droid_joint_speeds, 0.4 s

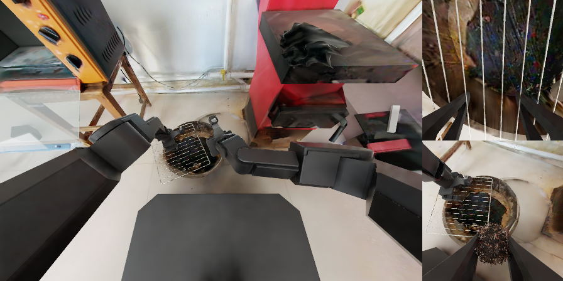R joints -39 20 87 -102 -46 -54 42, 506 16 315, 57 32 -76, 47 -88 -1, 39. L joints 49 -9 -54 1 -10 -48 -2, 601 250 110, 10 -19 -98, -92 -40 -1, 73. Torso joints 304. Base. Camera 219 26 809, 50 0 -86, 0 -100 0

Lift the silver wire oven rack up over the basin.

[0.00, 0.00, 0.00, 0.00, 0.00, 0.00, 0.00, 0.66, 0.01, -0.02, 0.00, 0.05, 0.03, -0.01, -0.07, 0.67, 0.000, 0.000, 0.000, 0.000]
